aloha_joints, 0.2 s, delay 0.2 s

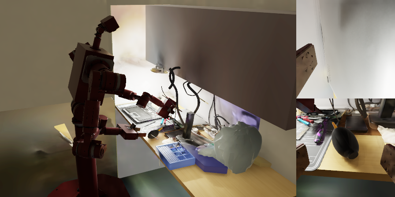R joints 94 -73 -143 -109 -72 50 80, 244 -183 60, 96 10 -26, 10 -99 -1, 74. L joints -135 -114 -43 48 -141 49 24, 581 -27 60, 79 -13 -60, -60 1 -80, 67. Camera -304 -1656 858, 35 87 -34, 93 -38 0
[-2.362, -1.990, -0.758, 0.842, -2.462, 0.847, 0.426, 0.90, 1.646, -1.279, -2.491, -1.900, -1.259, 0.865, 1.395, 1.00]

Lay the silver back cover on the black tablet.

[-2.363, -1.972, -0.708, 0.926, -2.580, 0.942, 0.473, 1.00, 1.646, -1.279, -2.491, -1.900, -1.259, 0.865, 1.395, 1.00]
